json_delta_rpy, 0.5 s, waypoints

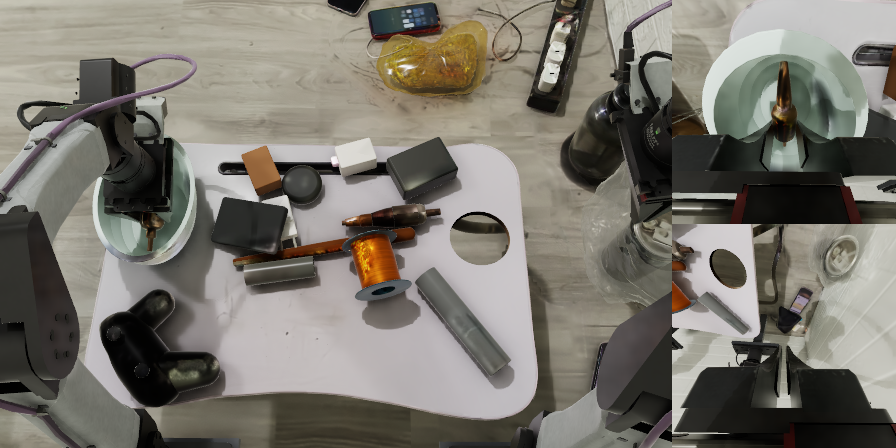R 270 -332 193, 7 1 -100, 12 -99 0, 6. L 337 263 37, 21 5 -98, 2 -100 -4, 34. Camera -8 -36 833, 38 5 -92, 1 -100 -5

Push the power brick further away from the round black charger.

{"right": {"rotation": {"roll": -0.3, "pitch": 0.0, "yaw": -0.1}}, "left": {"position": {"x": -8.2, "y": 2.6, "z": -8.8}, "rotation": {"roll": 0.4, "pitch": 1.6, "yaw": -1.1}, "grip": 0.53}}
